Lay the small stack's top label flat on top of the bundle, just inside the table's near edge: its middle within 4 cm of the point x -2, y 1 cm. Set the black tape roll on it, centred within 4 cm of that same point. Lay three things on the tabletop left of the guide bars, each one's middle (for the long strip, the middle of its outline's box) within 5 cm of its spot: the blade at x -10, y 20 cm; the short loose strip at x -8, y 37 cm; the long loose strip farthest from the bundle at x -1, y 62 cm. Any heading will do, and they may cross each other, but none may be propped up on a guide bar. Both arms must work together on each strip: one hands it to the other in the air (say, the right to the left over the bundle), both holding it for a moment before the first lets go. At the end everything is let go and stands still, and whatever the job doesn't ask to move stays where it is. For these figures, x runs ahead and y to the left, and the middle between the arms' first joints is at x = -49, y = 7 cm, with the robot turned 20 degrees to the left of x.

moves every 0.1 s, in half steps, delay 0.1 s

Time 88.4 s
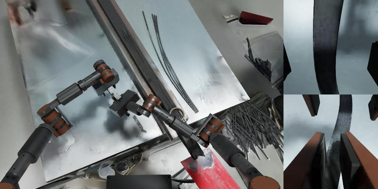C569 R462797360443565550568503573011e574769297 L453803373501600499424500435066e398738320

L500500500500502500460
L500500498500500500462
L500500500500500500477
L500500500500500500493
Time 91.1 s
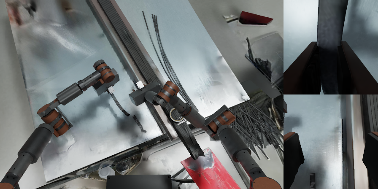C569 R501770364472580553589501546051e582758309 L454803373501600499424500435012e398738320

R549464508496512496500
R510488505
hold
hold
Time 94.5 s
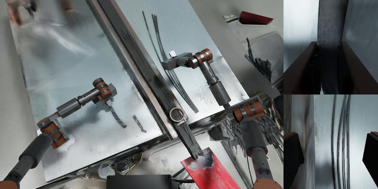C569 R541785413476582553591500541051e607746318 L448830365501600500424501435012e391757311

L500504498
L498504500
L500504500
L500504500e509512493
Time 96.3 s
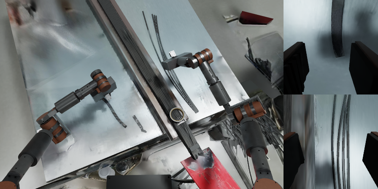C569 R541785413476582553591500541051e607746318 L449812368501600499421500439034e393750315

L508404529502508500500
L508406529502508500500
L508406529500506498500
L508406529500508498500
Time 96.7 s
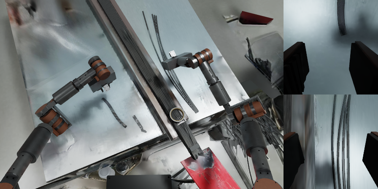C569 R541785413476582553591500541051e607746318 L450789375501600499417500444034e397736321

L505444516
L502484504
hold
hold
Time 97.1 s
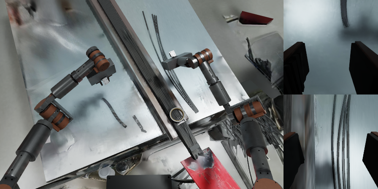C569 R541785413476582553591500541051e607746318 L450781377501600500416501446034e399729322

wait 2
R503516506e496502500
R514562523496502500500e488512495
R529616533492502499500e481522490
R544654530492504499500e479530486
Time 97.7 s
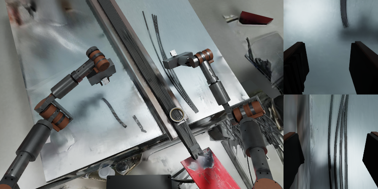C569 R543792418476582553591500541051e606747317 L450781377501600500416501446034e399729322

R553666513492506497500e479530484
R551652496492504495500e481528486
R535598491494502495500e487516491
R513540493e494506495
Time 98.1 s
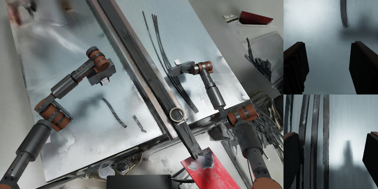C569 R555825420481585549592499538051e602753315 L450781377501600500416501446034e399729322

R500508496
R496512500
R500506500
R498500500
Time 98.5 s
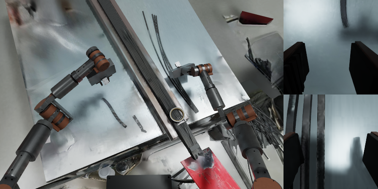C569 R555828420481585548593500538051e601754314 L450781377501600500416501446034e399729322

hold
R500502500500500500476
R500504500500500500476
R500504500500500500492
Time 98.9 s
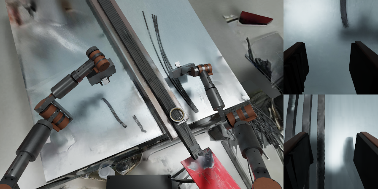C569 R555828420481585548593500538029e601754314 L450781377501600500416501446034e399729322

hold
R500502500
R500504500
R500504498
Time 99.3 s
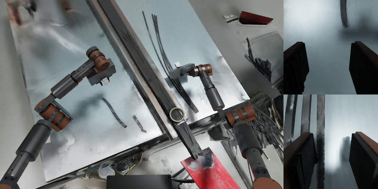C569 R555828420481585548593499538028e601754314 L450781377501600500416501446034e399729322

R500504500
R500504500
R500504500
hold
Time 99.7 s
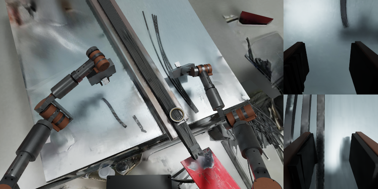C569 R555828420481585549593500538028e600754315 L450781377501600500416501446034e399729322

R500500500
hold
hold
hold
R500500500500500500486
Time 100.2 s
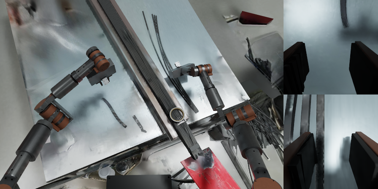C569 R555828420480585549593500538028e600754315 L450781377501600500416501446034e399729322

R500500500500500500486
hold
hold
hold
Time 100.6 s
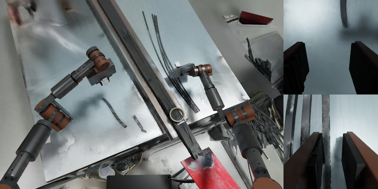C569 R555829420480585549593500538014e600754315 L450781377501600500416501446034e399729322

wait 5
R500502500
R500504500
hold
R500502500
R500504500
R500504500
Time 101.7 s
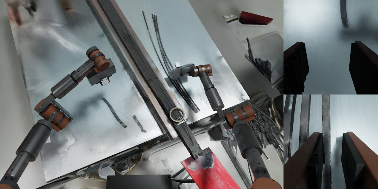C569 R555829420480585549593500538014e600754315 L450781377501600500416501446034e399729322

R500504500
R500504500
R500500500
R500500500
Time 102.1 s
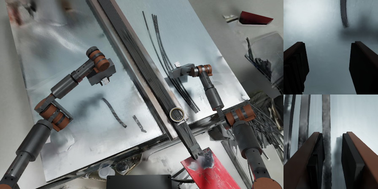C569 R555829421480585549593500538014e600753315 L450781377501600500416501446034e399729322

hold
hold
R500500500500500500492
R500500500500500500492
hold
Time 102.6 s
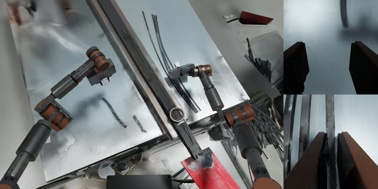C569 R555829421480585549593500538006e600753315 L450781377501600500416501446034e399729322

hold
hold
hold
R500500500500500500507
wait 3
R486464495
R475426492
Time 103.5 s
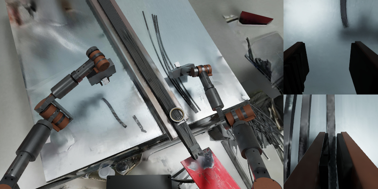C569 R553828419480586548593501537006e600753315 L450781377501600500416501446034e399729322

R457420488502496500500
R445422485
R439428483502494498500
R437428483502494498500
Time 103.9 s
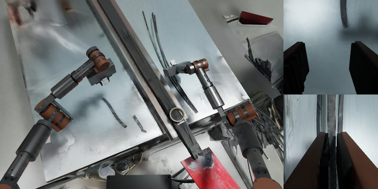C569 R543812415480586547592500539006e600751316 L450781377501600500416501446034e399729322

R435424482
R435424482500496500500
R435424482500494500500
R435424482502494500500
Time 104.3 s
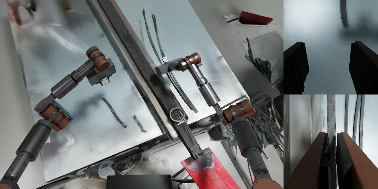C569 R532799411479586546591500541006e596747318 L450781377501600500416501446034e399729322

R437426483
R435424482502496500500
R463456491
R490488499
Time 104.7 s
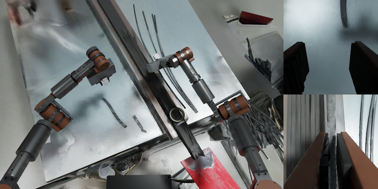C569 R518782408477585547590500544006e588740320 L450781377501600500416501446034e399729322

hold
hold
R471510483498498500500e482506494
R401536435498492498500e436524476
R322558374498486496500e388542450
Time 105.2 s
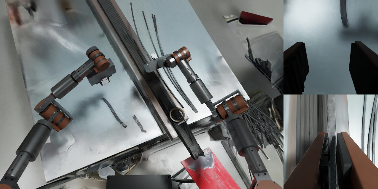C569 R514784405478585547590499544006e583740318 L450781377501600500416501446034e399729322

R274558326498482498500e356546425
R272538310500484502500e355538411
R318514332502488504500e385524416
R386500384500490504500e429512442
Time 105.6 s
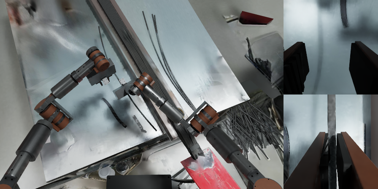C569 R471794371474586544585499553006e559748305 L450781377501600500416501446034e399729322

R452498450e472504476
R491500491
hold
hold
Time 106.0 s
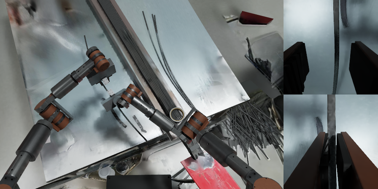C569 R460794360471586543583500556005e550750298 L450781377501600500416501446034e398731322

hold
L503532494500496500500e494516497
L508590477500490500500e479544492
L505606466500492502500e473550490
L498556480e487526493
L499514494
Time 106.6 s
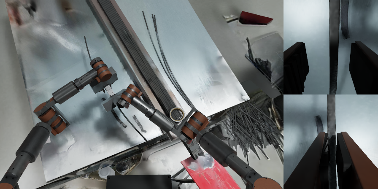C569 R460795359471586542583500556005e550750298 L451797372501600500419500442034e395736321

hold
hold
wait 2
L500500500500500500471
L500500500500500500471
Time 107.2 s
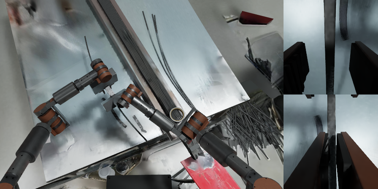C569 R460795359471586542583500556005e550750298 L451798372500600499419500442025e395737321

L500500500500500500491
hold
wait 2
L500500500500498500505
hold
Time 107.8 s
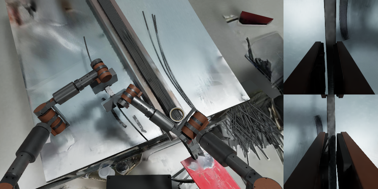C569 R460795359471586542582500557005e550750298 L451798372500600499418500443006e395737321

hold
hold
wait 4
R500500500500500500524
R500500500500500500524
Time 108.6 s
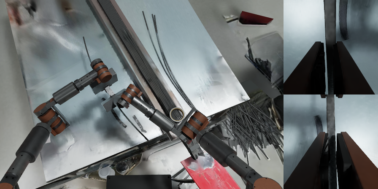C569 R460795360471586543583500556022e551750298 L451798372500600499420500440006e395737321

R520460500500498500508
R540420499
R558410505e552480549
R568418504e560478551
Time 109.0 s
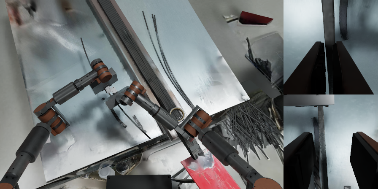C569 R467782359470586542583501556029e555748302 L451798372500600499419500441006e395737321

R542452506
R511486507
hold
hold
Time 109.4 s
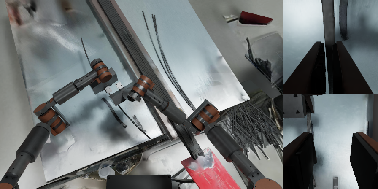C569 R473774360470585543583500556029e561746307 L451798372500600499419500441006e393738320

L473522508e480510498
L406576520498500498500e429538488
L325630525496498498500e376562471
L282644519e355564455
L281626503500498504500e362550450
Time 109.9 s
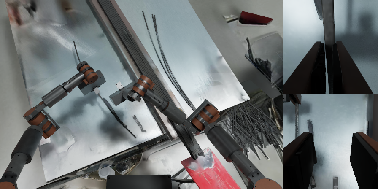C569 R473774360470585543583500556029e561746307 L421820378503600499418502442006e376745316

L346580495e407528460
L434532494e461510483
L488506499
hold
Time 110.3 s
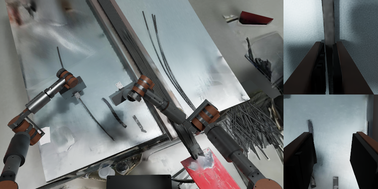C569 R473774360470585543583500556029e561746307 L401830377500600499419500442006e362751311

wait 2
L500502500
L500504500
L500504500
hold
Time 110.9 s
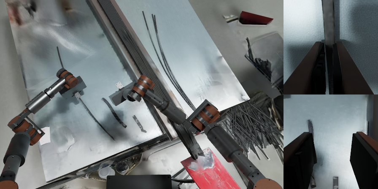C569 R473774360470585543583500556029e561746307 L401830377501600499419500442006e362751311

L500502500
L500504500
L500504500
L500504500
L500504500
hold
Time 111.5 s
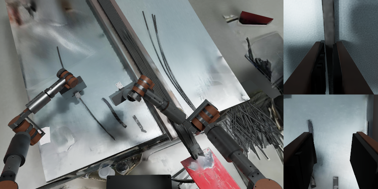C569 R473774360470585543583500556029e561746307 L401831377501600500419501441006e362751311

L500504500
L500504500
L500504500
L500504500
L500504500
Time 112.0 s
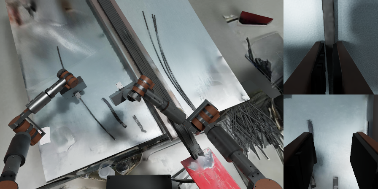C569 R473774360470585543583500556029e561746307 L401831377501600500419501441006e362751311

L500500500
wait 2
L498498498
L498496498
hold
L500500500500500500519
L500500500500500500519
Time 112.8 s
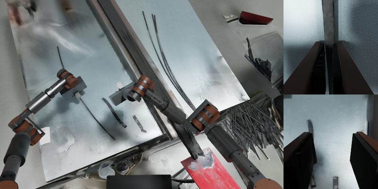C569 R473774360470585543583500556029e561746307 L402831377501600500419501442018e361750311

L500454500500500500506
L500410500
L499394506
L500394504
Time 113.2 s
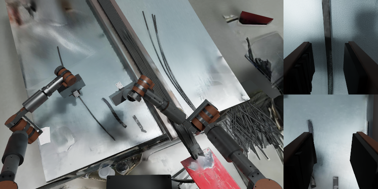C569 R473774360470585543583500556029e561746307 L401817376501600499419500442024e359747312

L502440504
L500486504
hold
hold
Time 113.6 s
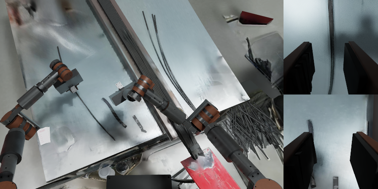C569 R473774360470585543583500556029e561746307 L402808377501600500419501442024e358742313

hold
hold
hold
hold
